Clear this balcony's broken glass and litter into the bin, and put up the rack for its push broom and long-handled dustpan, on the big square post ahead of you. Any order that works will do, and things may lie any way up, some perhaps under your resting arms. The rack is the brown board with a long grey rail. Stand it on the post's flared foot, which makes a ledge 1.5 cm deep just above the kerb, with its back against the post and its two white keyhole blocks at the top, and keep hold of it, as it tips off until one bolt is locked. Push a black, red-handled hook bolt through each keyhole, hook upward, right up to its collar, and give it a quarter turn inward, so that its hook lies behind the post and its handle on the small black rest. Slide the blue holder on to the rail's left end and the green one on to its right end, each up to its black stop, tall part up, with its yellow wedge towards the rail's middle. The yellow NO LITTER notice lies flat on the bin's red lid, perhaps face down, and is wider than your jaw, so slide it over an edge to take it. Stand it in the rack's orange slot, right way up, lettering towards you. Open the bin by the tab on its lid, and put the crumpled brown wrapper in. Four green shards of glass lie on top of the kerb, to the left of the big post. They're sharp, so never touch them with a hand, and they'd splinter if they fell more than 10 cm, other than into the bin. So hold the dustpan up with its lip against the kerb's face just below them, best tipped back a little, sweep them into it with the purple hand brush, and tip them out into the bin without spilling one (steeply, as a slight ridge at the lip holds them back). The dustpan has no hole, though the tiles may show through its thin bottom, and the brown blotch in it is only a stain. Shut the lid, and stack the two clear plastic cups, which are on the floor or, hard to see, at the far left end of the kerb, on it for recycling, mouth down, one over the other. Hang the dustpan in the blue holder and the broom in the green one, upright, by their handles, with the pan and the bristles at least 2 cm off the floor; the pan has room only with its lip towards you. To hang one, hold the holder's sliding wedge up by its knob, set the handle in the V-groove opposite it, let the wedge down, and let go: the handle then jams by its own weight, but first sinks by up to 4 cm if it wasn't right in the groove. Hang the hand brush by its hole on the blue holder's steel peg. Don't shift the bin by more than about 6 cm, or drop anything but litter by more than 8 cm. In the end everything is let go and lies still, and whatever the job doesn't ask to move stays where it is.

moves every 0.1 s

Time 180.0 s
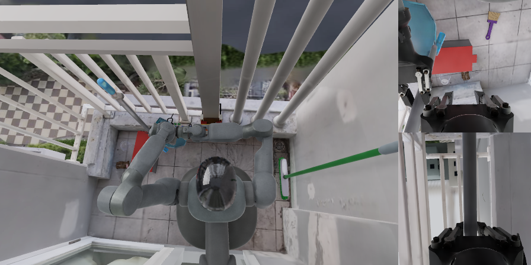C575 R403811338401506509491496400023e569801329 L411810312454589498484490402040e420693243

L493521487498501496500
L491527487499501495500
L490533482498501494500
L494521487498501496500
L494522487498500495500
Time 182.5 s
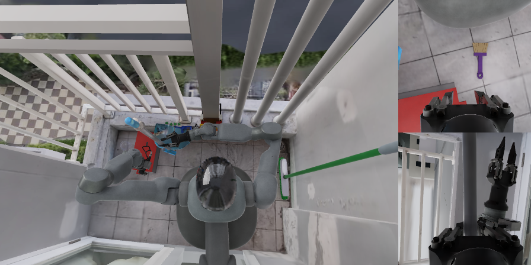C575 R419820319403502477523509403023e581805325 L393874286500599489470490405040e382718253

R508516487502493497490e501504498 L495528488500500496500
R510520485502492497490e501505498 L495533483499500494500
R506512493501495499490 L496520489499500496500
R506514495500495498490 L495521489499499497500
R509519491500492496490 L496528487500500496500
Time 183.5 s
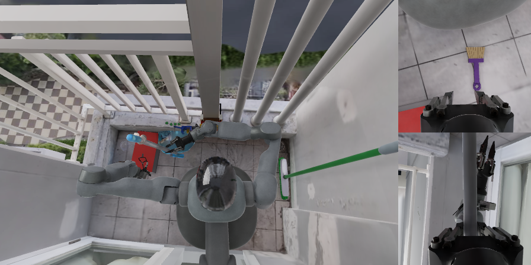C575 R425832310410511459542509410023e580805325 L389901273514598488468493406040e370738259

Re500506498 L495520489
L496521488499500498500
L497528487500500496500
L496533481499500495500
L495521488
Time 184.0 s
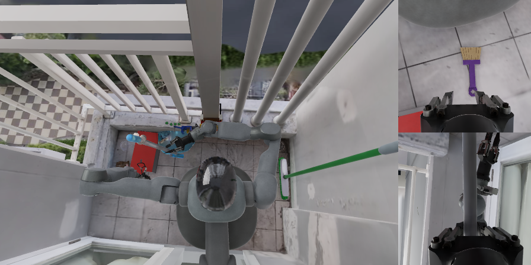C575 R425832310410511459542509410023e580806324 L387913266520597487467494406040e366751260

L497522490500499498500
L500528489501499496500
L500534482499499495500
L497522490
L499522491500500498500
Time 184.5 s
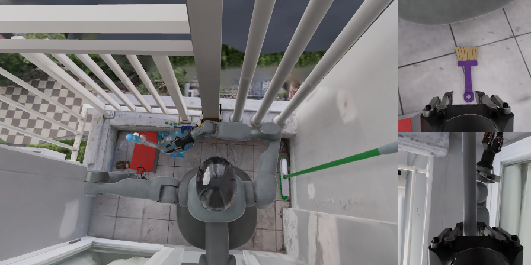C575 R425832310410511459542509410023e580807324 L386926261525596487467496406040e363763259

L503529490500500496500
Re500506498 L505533486499499495500
Re501506497 L499522492
L500518494500499498500
L504517495500499497500
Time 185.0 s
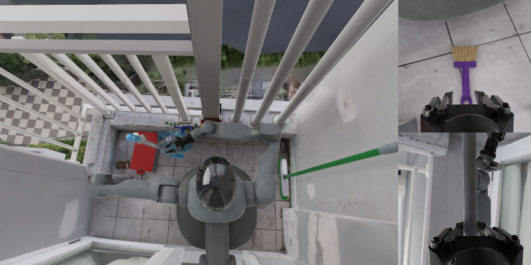C575 R425832310409510459542508410023e580808324 L388938257531594487468498405040e362775257

L505517494
L502514496500499498500
L503511496
L501509497
L502508497500500499500
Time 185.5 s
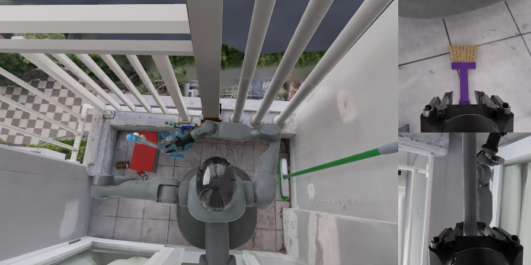C575 R425832310409510459542509410023e581808324 L389944255534593487469498405040e362782256

L503508497
L503507498500500498500
L503507498
L501506499
L502503500
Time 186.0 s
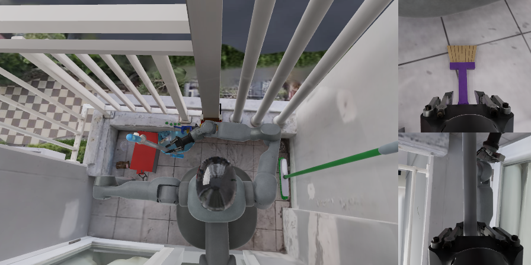C575 R425832310409510459542509410023e581808324 L389947254535593487469499405040e363785255

Re500505498 L502501500
Re500505498 L502500500
L503500500
L503500500
L503500500
L503500500
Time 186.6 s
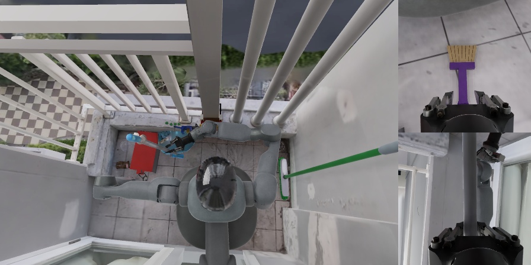C575 R425832310410511459542509410023e581809323 L389947254535593487469499405040e363786255

L502500500
hold
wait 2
R501500507
R501501513
R500500512
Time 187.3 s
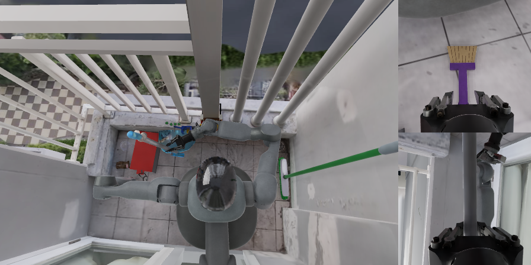C575 R426833313410511459542508410023e581809323 L389947254536593487469499405040e363786255

R499499509
R499498507
R498498508
R498498507
R499498506
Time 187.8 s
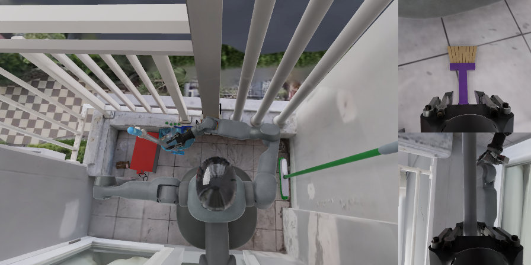C575 R426833317409511459542508410023e580809324 L390947254536593487469499405040e363786255

R499498504
R499498504
R499498506
R499498506
R499498504e499504499
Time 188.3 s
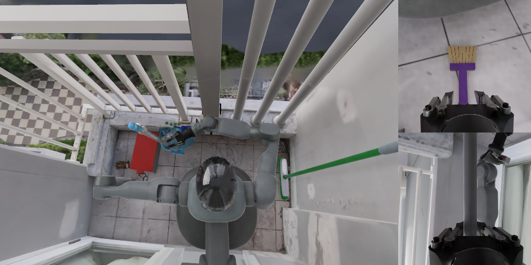C575 R426833319410510459542508410023e579809324 L390947254536593487469499405040e363786255

R499499502e499504499
R499499501
hold
hold
L503510499
L506519498
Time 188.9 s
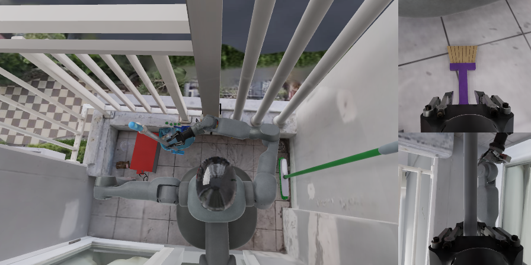C575 R426833319410511459542508410023e579810323 L391949253536592487469499405040e363788255

L505514498
L501511499
L500512500
L503510499
L500508501
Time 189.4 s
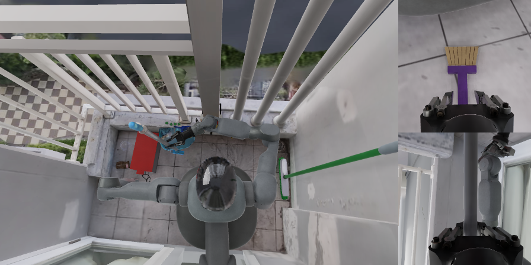C575 R426832319410511459542508410023e579810323 L393955252537592487469499405040e364794254

L499508501
L501508501
L500505502
L500505502
L500506502
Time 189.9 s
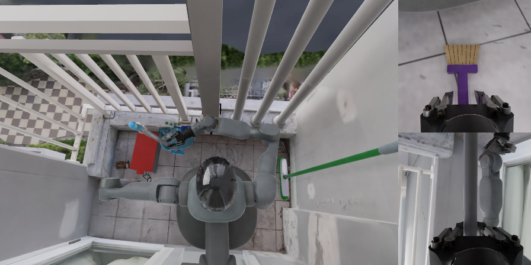C575 R426832319410511459542508410023e579810323 L394958252536592487469499405040e365797253

L501507501
L500506501
L499503501501500500460
L499502501501500500460
L497502498499500501472
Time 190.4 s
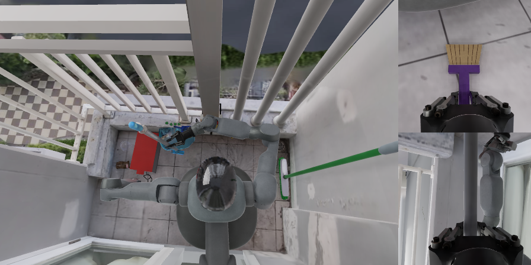C575 R426832319410510459542508410023e579810323 L395959253537592488469500405020e365799253

L498502498499500501481
L498502498500500501481
L498502498500500501481
L498502498
L498502498
L498502498
L498502498
L498502498
L498502498
L498502498
L498502498
L498502498
L498502498
L498502498
L498502498
L498502498
L498488498
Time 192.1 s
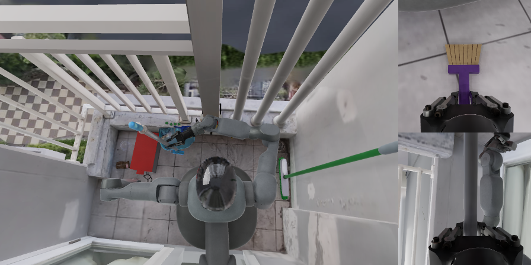C575 R426832319410511459542509410023e579809323 L395959252537592488469500405020e365797253

L498475498
L499466501
L503465503501501500490
L508460514506504504490
L511455524510507508490
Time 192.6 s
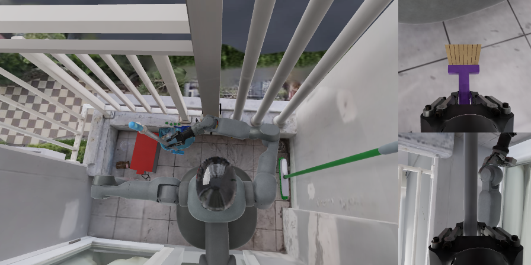C575 R426832319410511459542509410023e579809323 L393944255531594491467502406020e362782256

L518453530511509507490
L519454531511509506490
L514457535512509507490
L512459538512509506490
L511462542512509505490
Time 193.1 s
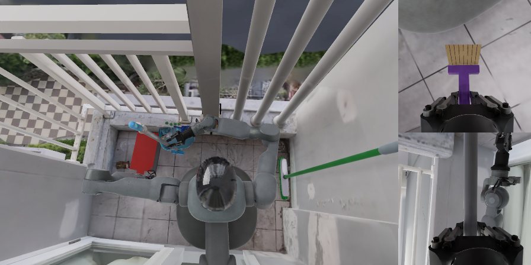C575 R426832319410511459542509410023e579809323 L398921274517598509449517416020e364758261

L507463544512509506490
L505462543512510506490
L503461542512511506490
L499460540512511506490
L497458539512512506490e517462510
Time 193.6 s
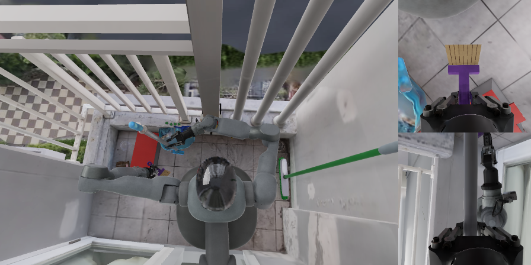C575 R426832319410511459542509410023e579809323 L398901296509595528431527432020e369741263

L494459539511512507490e519463510
L494461539510513509490
L495465542509512511490
L496468545509510512490
L501475542510508510490
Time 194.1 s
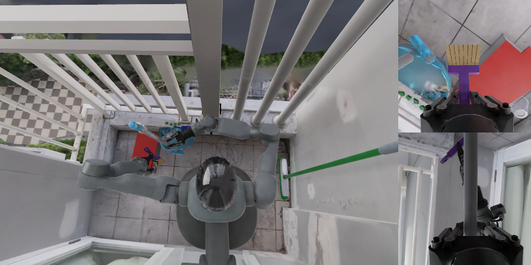C575 R426832319410511459542509410023e579809323 L395885315501591542416523451020e377728266

L504482537509507508490
L505485534508506507490
L507487534509505507490
L508488534510505506490
L509489533509506505490
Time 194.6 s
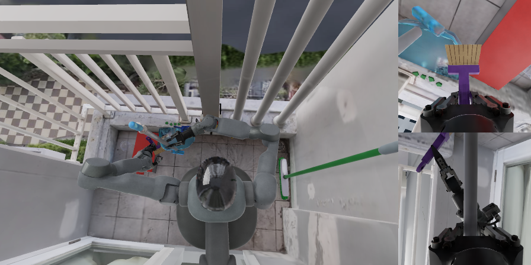C575 R426832319410511459542509410023e579809323 L397877335495581558408518466020e375732267

L508490534510505506490
L507490536511505506490e486526495
L508492532510505505490e485528492
L507495535511504505490
L509498537513505505490
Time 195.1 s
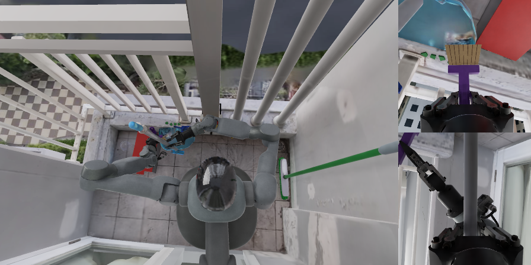C575 R426832319410511459542509410023e579809323 L403873353494568573403513479020e368746265

L506500527510504504490
L505504526511503504490e487548486
L509506531514505505490e486566478
L505508520509503503490
L503509521510503503490
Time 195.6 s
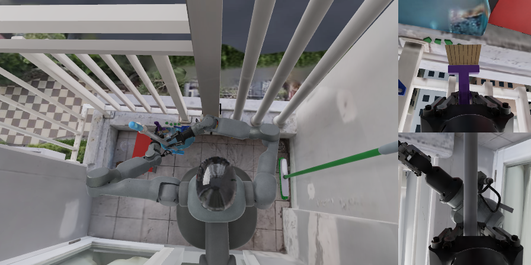C575 R426832319410511459542509410023e579809323 L408875366497551586401509491020e363772259

L508510529514506504490
L502513518509502502490
L500510519509502503490
L506509522511504503490
L504515518509503502490
